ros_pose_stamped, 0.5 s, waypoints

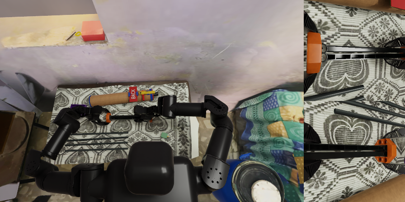R 370 90 43, 2 64 -77, 100 -3 0, 30. L 376 287 38, -1 -58 -82, -100 3 0, 68. Camera 72 -13 1153, 35 -1 -94, -4 -100 -1
right_pose: {position: {x: 0.3702, y: 0.0903, z: 0.0429}, orientation: {x: -0.675, y: -0.656, z: -0.243, w: 0.235}}
right_gripper: {position: 0.0297}
left_pose: {position: {x: 0.3762, y: 0.2869, z: 0.0379}, orientation: {x: 0.663, y: -0.685, z: 0.212, w: 0.216}}
left_gripper: {position: 0.0684}

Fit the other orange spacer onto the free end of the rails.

right_pose: {position: {x: 0.3700, y: 0.0902, z: 0.0427}, orientation: {x: -0.675, y: -0.656, z: -0.243, w: 0.235}}
right_gripper: {position: 0.0100}
left_pose: {position: {x: 0.3757, y: 0.2774, z: 0.0363}, orientation: {x: 0.662, y: -0.685, z: 0.212, w: 0.216}}
left_gripper: {position: 0.0517}
